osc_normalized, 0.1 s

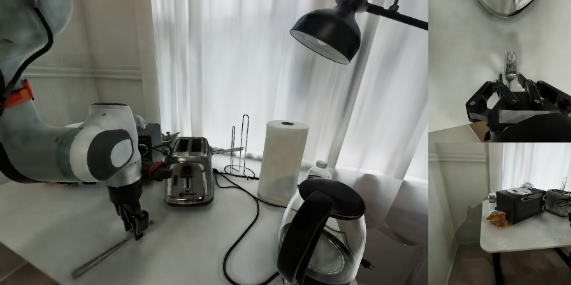R 430 50 17, 1 -1 -100, -31 -95 1, 43. Camera 152 -275 416, 89 31 -34, 34 -94 2

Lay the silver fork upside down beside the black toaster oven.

[0.000, 0.000, 0.000, 0.000, 0.000, 0.000, -0.02]
